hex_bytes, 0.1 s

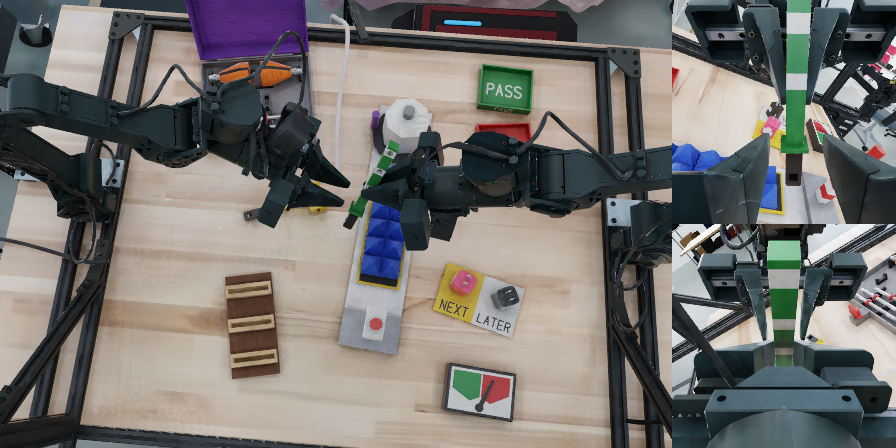R 52 753 255, -93 35 8, 25 47 85, 14. L 7 773 257, 90 23 -37, -23 -47 -85, 34. Camera 964, 0 97 26, 100 0 0

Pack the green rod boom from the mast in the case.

800800800800800800FFF7FE7FD822800800800932
